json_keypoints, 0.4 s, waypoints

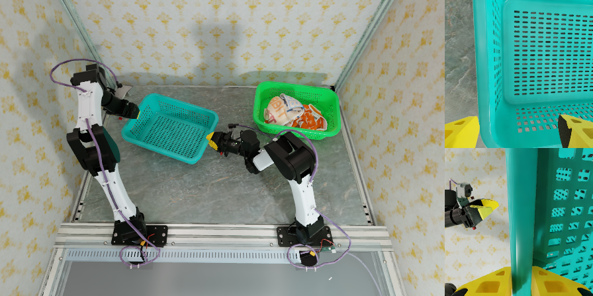R 366 55 98, 37 93 -6, -2 -5 -100, 13. L 436 377 168, 21 -28 -94, -32 -93 20, 61. Camera -168 2 956, 50 0 -87, 0 -100 0
{"right": {"points": [322.1, -56.0, 104.9, 366.4, 56.3, 114.6, 365.6, 54.5, 81.2]}, "left": {"points": [410.8, 410.2, 280.3, 422.7, 339.7, 175.8, 448.6, 414.7, 159.5]}}

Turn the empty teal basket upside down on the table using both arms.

{"right": {"points": [301.4, -93.4, 114.9, 340.8, 20.2, 119.6, 340.3, 19.5, 99.6]}, "left": {"points": [410.7, 410.2, 280.5, 422.7, 339.9, 176.0, 448.4, 414.4, 159.8]}}
